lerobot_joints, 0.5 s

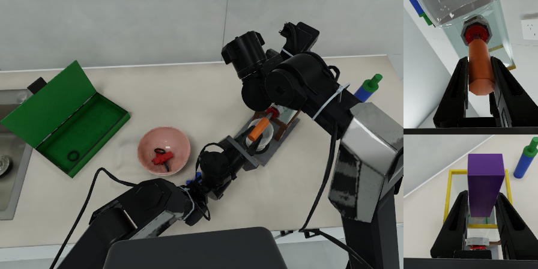R joints 32 124 -132 58 -68 55, 471 -243 292, 64 -65 -41, -72 -70 -1, 22. L joints -55 146 -81 -70 10 -151, 397 -165 139, 72 -69 -3, 65 66 37, 22. Camera 98 -2 722, 47 -4 -88, -9 -100 0
{"right_j1.pos": 32.2, "right_j2.pos": 123.6, "right_j3.pos": -131.9, "right_j4.pos": 57.6, "right_j5.pos": -68.3, "right_j6.pos": 54.8, "right_grip.pos": 21, "left_j1.pos": -55.2, "left_j2.pos": 145.7, "left_j3.pos": -81.4, "left_j4.pos": -69.7, "left_j5.pos": 10.3, "left_j6.pos": -150.7, "left_grip.pos": 21}

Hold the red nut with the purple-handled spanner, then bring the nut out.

{"right_j1.pos": 32.6, "right_j2.pos": 124.4, "right_j3.pos": -133.7, "right_j4.pos": 59.5, "right_j5.pos": -68.7, "right_j6.pos": 55.5, "right_grip.pos": 0, "left_j1.pos": -55.5, "left_j2.pos": 144.5, "left_j3.pos": -77.6, "left_j4.pos": -72.6, "left_j5.pos": 10.5, "left_j6.pos": -150.4, "left_grip.pos": 0}
